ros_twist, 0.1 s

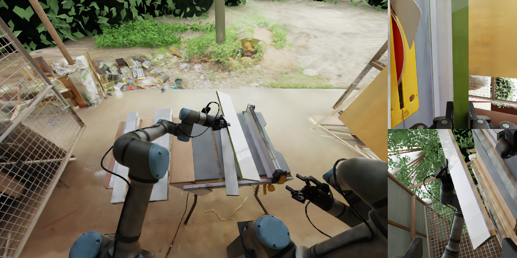R 209 -555 166, 67 74 8, -23 31 -92, 88. L 599 -317 179, 1 -91 -41, 0 -41 91, 17. Camera -97 -63 970, 66 -3 -75, -8 -100 -2

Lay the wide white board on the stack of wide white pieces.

right_twist: {linear: {x: 0.000, y: 0.000, z: 0.000}, angular: {x: 0.00, y: 0.00, z: 0.00}}
right_gripper: {position: 0.088}
left_twist: {linear: {x: -0.008, y: 0.266, z: 0.003}, angular: {x: 0.00, y: 0.00, z: 0.00}}
left_gripper: {position: 0.000}
